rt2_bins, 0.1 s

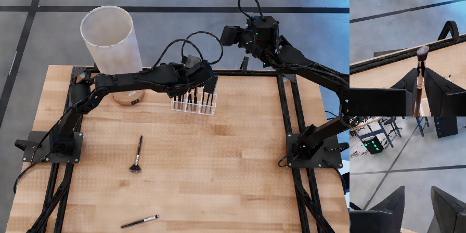R 359 -158 301, 83 46 -32, 33 -86 -38, 25. L 235 -43 201, 69 -35 -63, -38 -92 9, 7. Camera -326 35 1025, 42 0 -91, 2 -100 1

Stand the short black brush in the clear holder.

0 128 128 128 128 128 128 174 128 128 124 128 128 128 255
